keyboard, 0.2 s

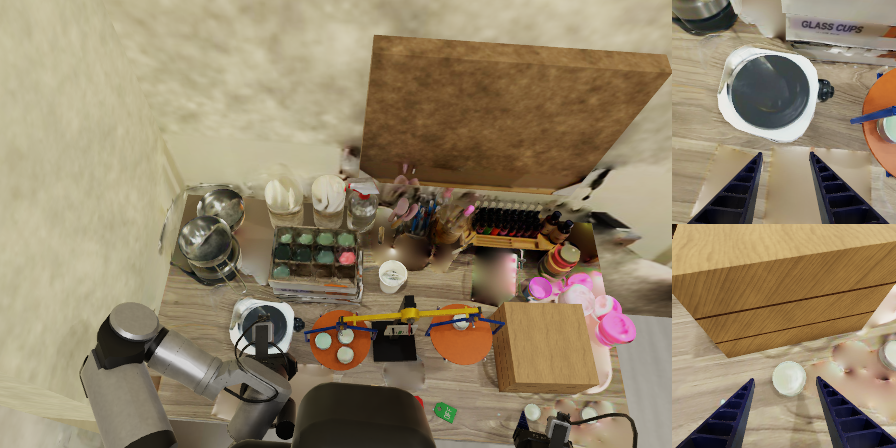R 504 1251 164, 18 57 80, 97 0 -22, 59. L -121 1170 289, -4 82 58, 100 0 7, 46. Camera 1301, 2 88 48, 100 -2 0

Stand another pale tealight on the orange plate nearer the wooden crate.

R> d3 f3 s1 e1
